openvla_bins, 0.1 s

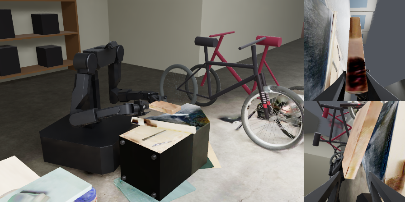R -25 45 1804, 76 -4 64, 10 99 -6, 48. L 51 14 1942, 39 31 -87, -2 -94 -35, 31. Camera 802, 0 -94 -34

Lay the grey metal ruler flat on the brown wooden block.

130 129 123 117 121 124 125 129 129 131 128 124 125 0
